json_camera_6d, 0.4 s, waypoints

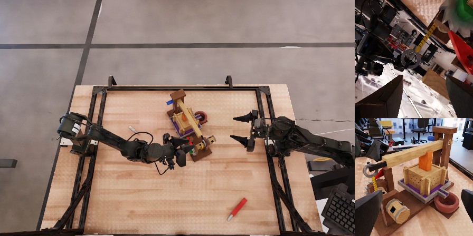R 248 43 929, -94 -13 30, 26 -87 41, 78. L 51 112 916, 91 -22 36, -42 -40 81, 41. Camera 1043, -1 -43 -90
{"right": {"position": [0.248, 0.043, 0.929], "rotation": [-0.211, -0.468, -0.858, 0.257, -0.874, 0.413], "gripper": 0.078}, "left": {"position": [0.051, 0.112, 0.916], "rotation": [0.031, 0.889, 0.457, -0.418, -0.404, 0.814], "gripper": 0.041}}

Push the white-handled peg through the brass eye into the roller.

{"right": {"position": [0.248, 0.043, 0.930], "rotation": [-0.211, -0.468, -0.858, 0.255, -0.874, 0.414], "gripper": 0.079}, "left": {"position": [-0.041, 0.086, 0.950], "rotation": [0.125, 0.988, 0.090, -0.665, 0.017, 0.746], "gripper": 0.042}}
